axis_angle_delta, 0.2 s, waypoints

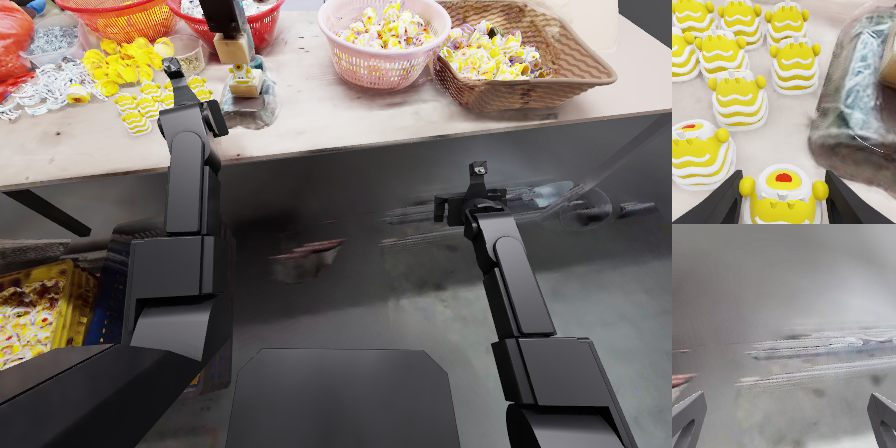R 602 -271 -82, 83 -8 -56, 1 -99 16, 99. L 698 315 46, 75 30 -58, 37 -93 0, 48. Base. Camera 218 26 442, 50 0 -86, 1 -100 1

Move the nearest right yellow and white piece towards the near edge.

left position: -1.1 -2.1 0.2; rotation: -0.01 -0.06 -1.00 4.4; gripper: 2.4
base: 0.0 0.0 0.0
